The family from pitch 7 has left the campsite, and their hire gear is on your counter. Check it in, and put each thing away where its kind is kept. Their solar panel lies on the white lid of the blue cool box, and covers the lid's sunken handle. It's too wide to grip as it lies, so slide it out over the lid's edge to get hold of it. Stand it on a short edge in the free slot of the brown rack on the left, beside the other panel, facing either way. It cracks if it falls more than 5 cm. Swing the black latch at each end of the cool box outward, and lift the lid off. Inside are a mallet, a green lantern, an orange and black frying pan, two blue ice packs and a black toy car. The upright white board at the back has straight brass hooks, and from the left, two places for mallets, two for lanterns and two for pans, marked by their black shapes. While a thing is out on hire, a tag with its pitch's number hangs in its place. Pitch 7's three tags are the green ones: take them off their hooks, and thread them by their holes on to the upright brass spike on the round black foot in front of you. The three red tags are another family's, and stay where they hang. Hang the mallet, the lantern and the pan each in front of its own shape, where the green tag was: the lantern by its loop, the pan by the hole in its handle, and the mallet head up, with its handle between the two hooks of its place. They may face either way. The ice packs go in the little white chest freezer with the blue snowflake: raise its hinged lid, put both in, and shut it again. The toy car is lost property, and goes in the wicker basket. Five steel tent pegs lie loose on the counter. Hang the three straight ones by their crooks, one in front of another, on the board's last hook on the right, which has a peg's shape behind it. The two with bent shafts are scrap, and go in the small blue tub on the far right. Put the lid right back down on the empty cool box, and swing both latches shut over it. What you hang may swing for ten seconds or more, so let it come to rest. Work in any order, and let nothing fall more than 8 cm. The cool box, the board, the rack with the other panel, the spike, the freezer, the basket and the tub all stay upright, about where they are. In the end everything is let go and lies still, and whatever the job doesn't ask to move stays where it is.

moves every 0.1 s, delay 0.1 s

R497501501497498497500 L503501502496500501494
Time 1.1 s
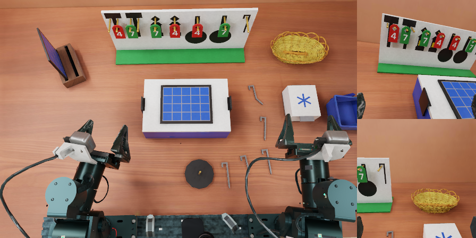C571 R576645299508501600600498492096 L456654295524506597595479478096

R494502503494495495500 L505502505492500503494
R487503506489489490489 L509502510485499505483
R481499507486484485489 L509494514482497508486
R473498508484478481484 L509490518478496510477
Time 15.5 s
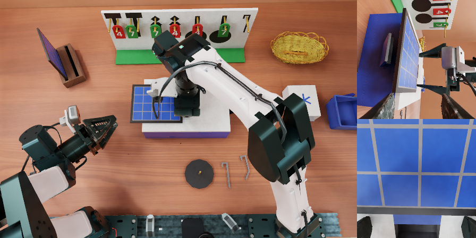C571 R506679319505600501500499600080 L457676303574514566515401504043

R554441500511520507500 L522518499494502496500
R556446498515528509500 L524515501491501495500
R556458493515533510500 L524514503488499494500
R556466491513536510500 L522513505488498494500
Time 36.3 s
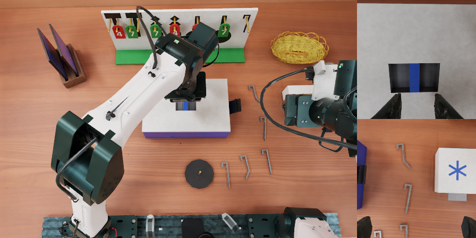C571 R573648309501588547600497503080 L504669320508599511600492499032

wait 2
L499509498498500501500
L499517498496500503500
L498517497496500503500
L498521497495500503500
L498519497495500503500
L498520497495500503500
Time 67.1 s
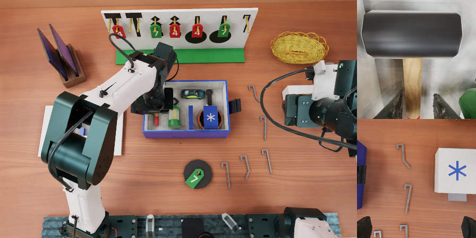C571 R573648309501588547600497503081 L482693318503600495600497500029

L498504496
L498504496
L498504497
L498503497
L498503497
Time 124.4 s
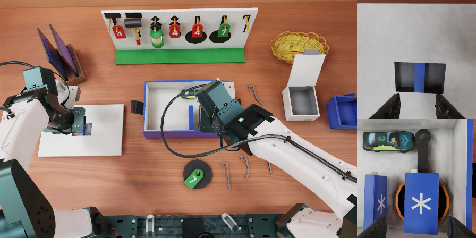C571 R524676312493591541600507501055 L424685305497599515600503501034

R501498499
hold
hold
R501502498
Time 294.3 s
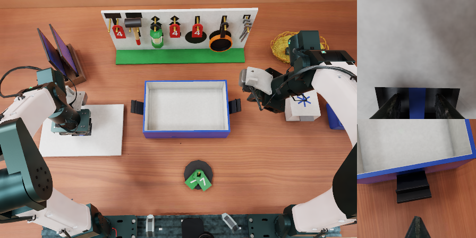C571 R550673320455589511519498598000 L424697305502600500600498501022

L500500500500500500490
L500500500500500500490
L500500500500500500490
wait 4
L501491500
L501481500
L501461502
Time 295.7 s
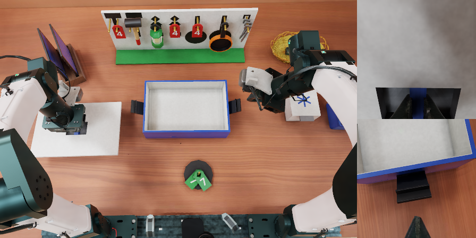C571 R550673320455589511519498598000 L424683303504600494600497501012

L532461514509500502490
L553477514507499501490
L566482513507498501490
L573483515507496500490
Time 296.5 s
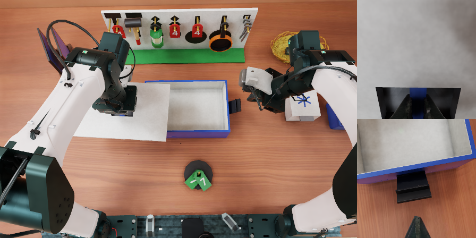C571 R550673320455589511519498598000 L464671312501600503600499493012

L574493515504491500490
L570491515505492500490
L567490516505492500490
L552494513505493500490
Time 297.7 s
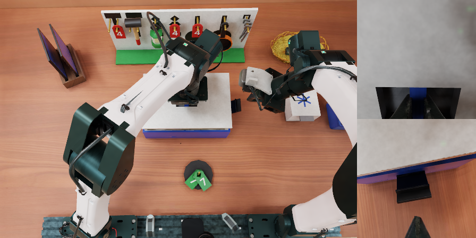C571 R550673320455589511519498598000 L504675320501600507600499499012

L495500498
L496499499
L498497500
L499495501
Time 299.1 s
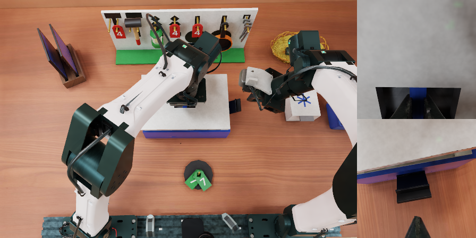C571 R550673320455589511519498598000 L503676320499600508600501500012

L501506498499500501490
L501506499
L501509498498500502490
L501512498497501502490
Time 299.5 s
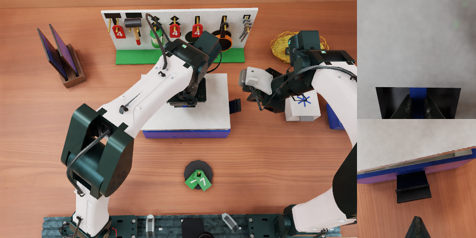C571 R550673320455589511519498598000 L503676320499600508600501500012

L501511498497501502490
L501511498497501502490
L501511498497501502490
L501511498497501502490
L501511498497501502490
L501511499497501502490
L501510499498501502490
L501507500
L501502500
hold
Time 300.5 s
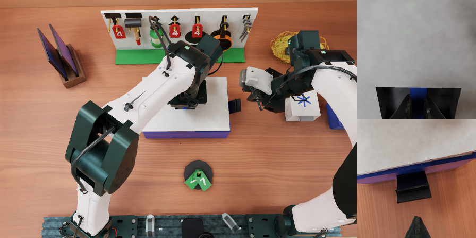C571 R550673320455589511519498598000 L503678319498600506600502500012

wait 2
L503499500
L505500498500501500490
L506500497
L507499497500502500490
L506499497
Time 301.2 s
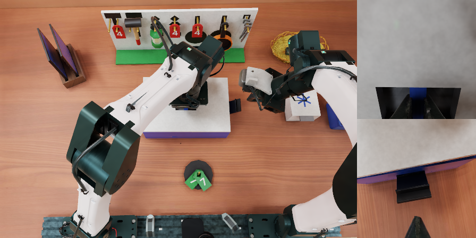C571 R550673320455589511519498598000 L504678319497600506600503499012

L506499498
L505502498498501498490
L504505499497502498490
L505507499496502497490
L505508499495502497490
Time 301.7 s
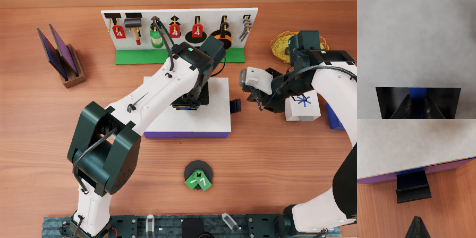C571 R550673320455589511519498598000 L504679319497600507600503499012

L504510498494502497490
L504512498493502497490
L503510497494502497490
L503509497496502498490
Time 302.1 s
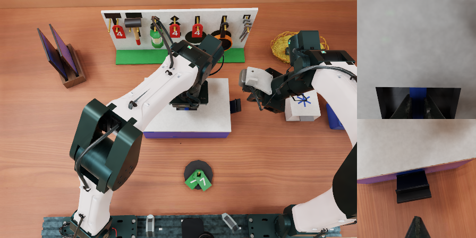C571 R550673320455589511519498598000 L504680319499600503600501499012

L503507497497502498490
L503507497497503499490
L503507497497503499490
L503507497497502499490
L503506497498502499490
L503505498498502499490
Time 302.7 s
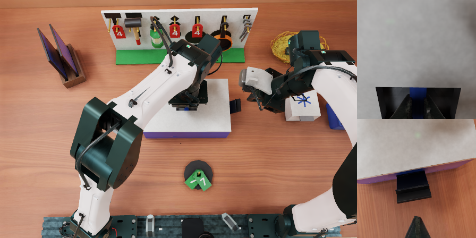C571 R550673320455589511519498598000 L504681319500600501600500499012

L503505498
L502504498
L502503498
L502503498
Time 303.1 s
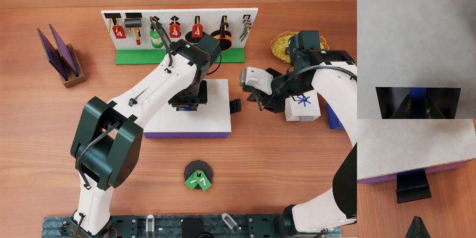C571 R550673320455589511519498598000 L504681319500600500600500499012

L502503498
L502503498
L502503498
L502502498
L502502498
L502502498
L502502498
L502502498
L502502498
L501501499
L500500500500500500490
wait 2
L500500500500500500514
L500500500500500500514
L500500500500500500511
L498498501
L497498501500496500500
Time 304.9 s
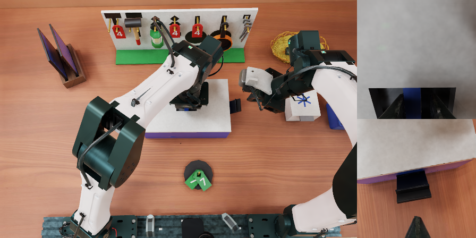C571 R550673320455589511519498598000 L505682319500600500600500495024

L497498501500496500500
L497498501500496500500
L498498501500497500500
L498498501
L498498501
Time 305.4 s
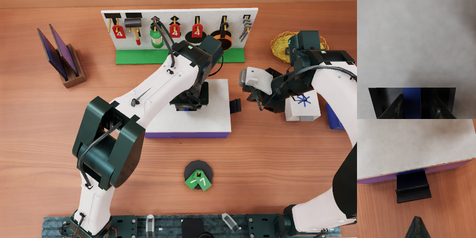C571 R550673320455589511519498598000 L505682319500600500600500496024

L499498501
L499498501
L499498502
L499499502
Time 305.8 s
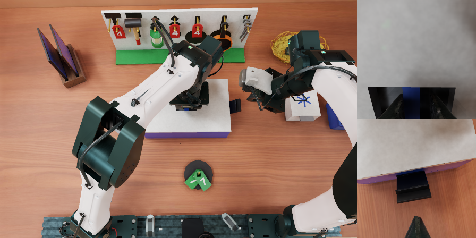C571 R550673320455589511519498598000 L505682319500600500600500497024

L499498501
L500499501
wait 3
R505507498500502500500 L500491501
R511513496 L500482500
R509524495499502500500 L496474501502503498500
R507530497 L492469502503507497500
R500532497 L482472502506515495500
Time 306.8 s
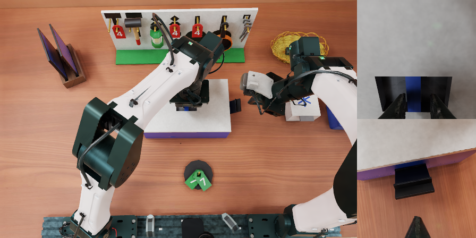C571 R551678320455589513521497598000 L505678318499600499600501497024

R497532495 L475471504511522491500
R498520497 L465478500512530490493
R499510497 L459487495511536492493
R500503499 L458494493510540494493
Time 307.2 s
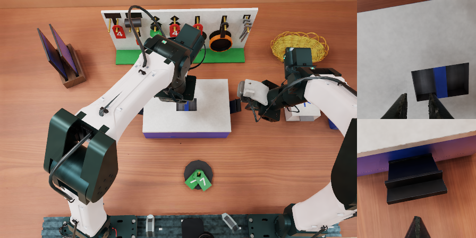C571 R551686319455589512521497598000 L496672321509599509598493480020

L460495491511542494500
L462494492512543493494
L463493491512544492500
L465494491512545491500
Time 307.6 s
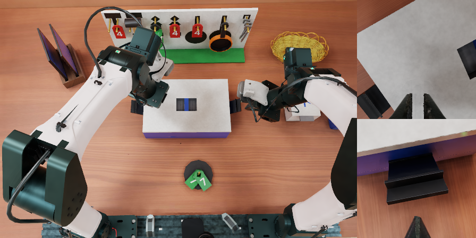C571 R551687319455589512521497598000 L481671322520597515585491448012

L466495491513546491500
L469495491514546490500
L470494491515546490500
L475496490515544490495
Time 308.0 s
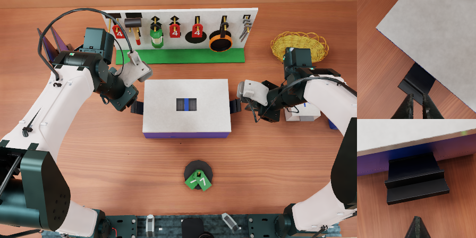C571 R551687319455589512521498598000 L466671323533593514560491420011

L479500491514541490495
L490514493512533491495
L498527495509526493500
L508537495506518495500
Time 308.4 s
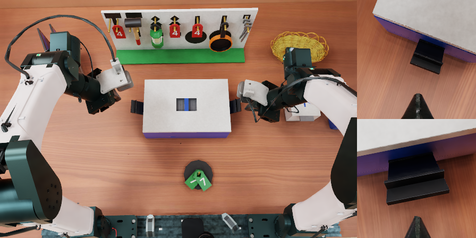C571 R551687319455589512521498598000 L457672322544589512531498405000

L512543491501512496500
L511539489499507496500
L511534488498505496500
L510521489498504497500
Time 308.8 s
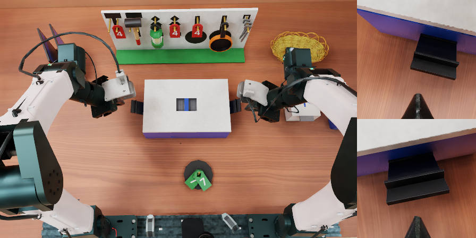C571 R551687319455589512521498598000 L458683323547587512522502402000

L509512489498504497500
L508507490498504497500
L508506491499504497500
L508506491499504497500
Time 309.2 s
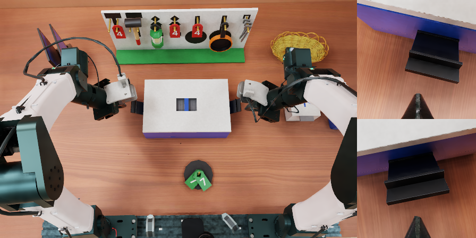C571 R551687319455589512521498598000 L458686323547587512522501402000

L508506491498503497500
L507505492499503498500
L505503495
L502501498
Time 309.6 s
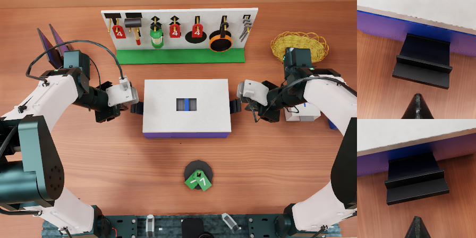C571 R551687319455589512521498598000 L460687321549587510519500402000

hold
hold
R493499500 L506499500
R487499500 L512499500
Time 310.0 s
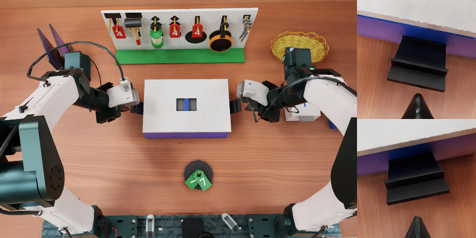C571 R551687319455589512521498598000 L461688321550586509518500402000

R486494500 L513494499
R487488499 L509488499
R489484500 L511483499
R489479503 L514478501
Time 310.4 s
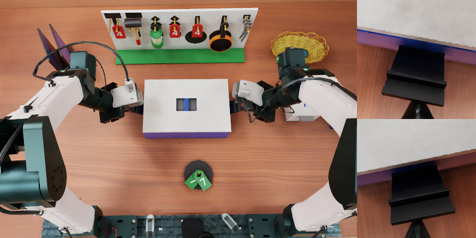C571 R548687318455589510521499598000 L463688321549587508517500401000

R487476505503500500500 L516474503
R484472508505500501500 L516473506503498498500
R481472508506500502500 L514474509504497499500
R481473507505499502500 L512475510504497499500
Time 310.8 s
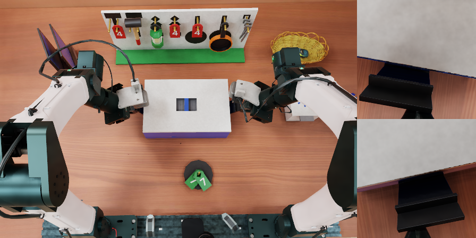C571 R546686317457590509522501598000 L468686319549587505516497401000

R484475507505499502500 L511476510504497499500
R485477507505500502500 L509477510504497499500
R486477507505500502500 L509477511505497499500
R487478506505500502500 L508478511505497499500
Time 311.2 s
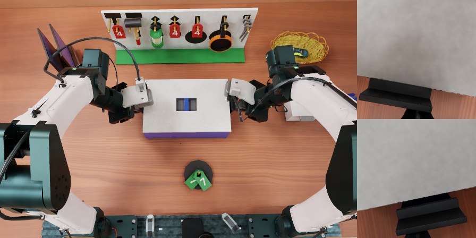C571 R542684317457590508522502597000 L470685319549587505516496401000

R490477507505499502500 L508477510505497498500
R491477507505499502500 L508476510505498498500
R492477508506499502500 L508477509505498498500
R493479507506499502500 L507477510505499498500
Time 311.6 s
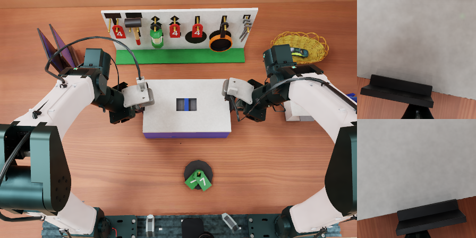C571 R541684317457590508523502597000 L471685318548588505517496402000

R493479507506499502500 L507477510505499497500
R493479506506499502500 L508477511506499497500
R493479506506499502500 L508478511506499497500
R494482506505499502500 L507480508505499497500
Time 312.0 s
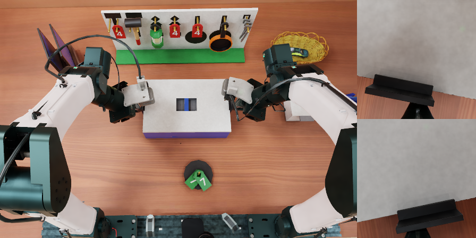C571 R540682318457590510522500597000 L471683319547588506518497402000

R496489504503499501500 L507486505503500496500
R497495501 L507492502501500496500
R497498500 L507495501500500496500
R497498500 L506495501501501497500
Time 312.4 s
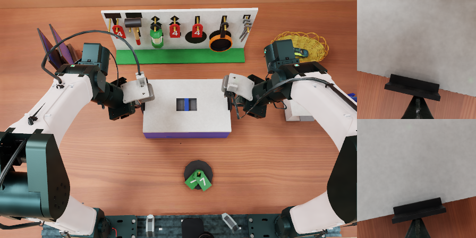C571 R540679319457589513522497597000 L471680321547588509519500402000

R497498500 L506495501501501497500
R497498500 L506496501501501497500
R497499500 L506496501501501497500
R497499499 L506496501501501497500
R497499499 L506496501501501497500
R497499499 L506496501501501497500
R497499499 L506496501501501497500
R497499499 L506496501501501497500
R498499499 L506496501501501497500
R498499499 L506496501501501497500
R507496499500500502514 L496493501501501497514
R516493500500500501505 L487491501501501497505
R523486500500500501514 L480485501501501497514
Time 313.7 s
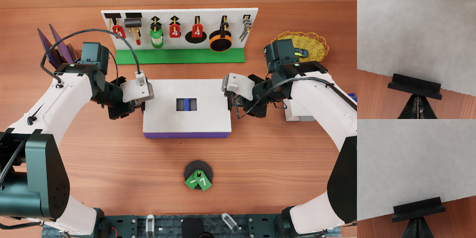C571 R540678319456589512522498597005 L471679321548587509520500402006

R530483503501500500512 L473484499501501500512
R534482506503501498529 L467485501502500504529
R536483506504501496521 L460489501501499508521
R535484504503501495530 L459491500500499510530
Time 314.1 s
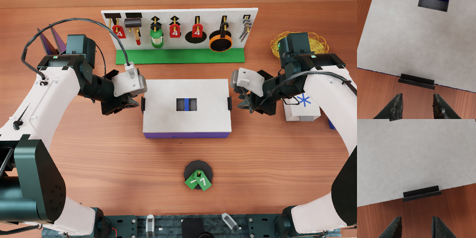C571 R544670318451587510521501598034 L470669321557582509518498402034

R536485504502501494521 L459492500500499511521
R536485504502501494530 L458493500501499511530
R536486504502501493521 L457493499500499511521
R535488504502501493526 L458495498500500511526
